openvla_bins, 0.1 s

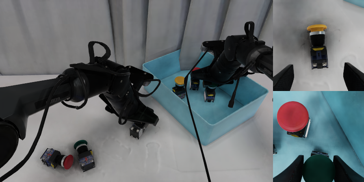R 241 -27 780, -3 36 93, 100 -5 5, 37. L -5 72 658, 22 46 86, 83 37 -41, 65. Camera 576, -1 -75 -67

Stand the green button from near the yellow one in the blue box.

128 127 127 129 127 129 146 129 130 132 127 128 128 145
